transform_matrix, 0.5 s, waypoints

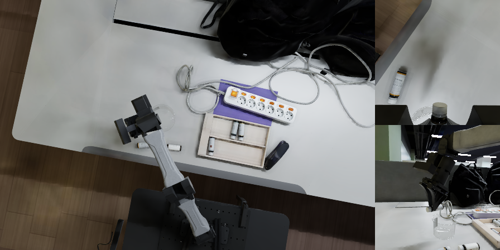R 403 319 141, -9 45 -89, 85 50 17, 20. Camera 326 114 1508, 7 2 -100, 18 -98 -1
matrix: -0.521 0.848 -0.094 0.403 0.737 0.503 0.451 0.319 0.429 0.166 -0.888 0.141; gripper: 0.020

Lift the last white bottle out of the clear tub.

matrix: -0.795 0.562 -0.228 0.366 0.455 0.801 0.390 0.379 0.402 0.206 -0.892 0.065; gripper: 0.009
